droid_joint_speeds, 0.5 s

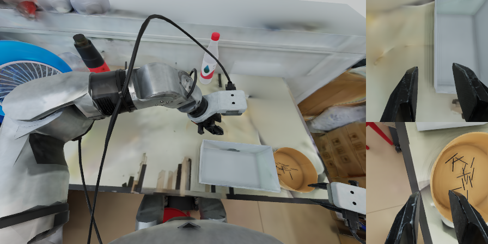R joints 58 -74 -28 17 17 -39 60, 77 -369 87, 21 29 -93, 95 -29 12, 30. L joints -98 32 -77 0 -72 44 -29, 250 -108 167, -8 -66 -75, -99 11 0, 33. Camera 101 12 473, 47 -5 -88, -3 -100 4

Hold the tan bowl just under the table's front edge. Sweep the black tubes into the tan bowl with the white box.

done
